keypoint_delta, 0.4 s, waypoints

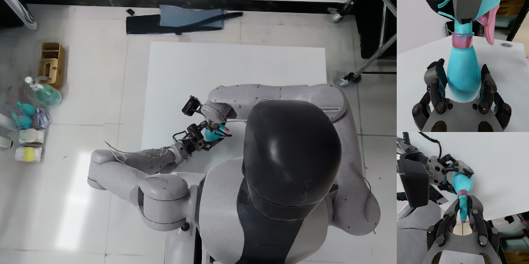R 66 1248 355, 0 100 1, 54 -1 84, 16. L 72 1338 357, 85 0 53, 53 2 -85, 76. Camera 1414, 0 97 25, 100 0 0

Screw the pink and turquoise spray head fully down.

R500503499501500518495501479 L500500500479499533521501467
